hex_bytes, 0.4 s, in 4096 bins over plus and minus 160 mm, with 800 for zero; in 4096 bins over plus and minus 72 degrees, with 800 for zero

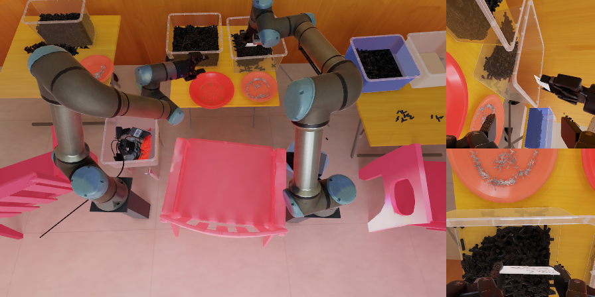R 161 924 969, -2 96 29, -100 0 -7, 56. L -64 895 802, 78 34 53, 28 -94 19, 70. Camera 1120, 2 92 39, 100 -2 0

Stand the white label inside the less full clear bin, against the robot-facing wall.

85077E94B8058687F383F800800800800800800328
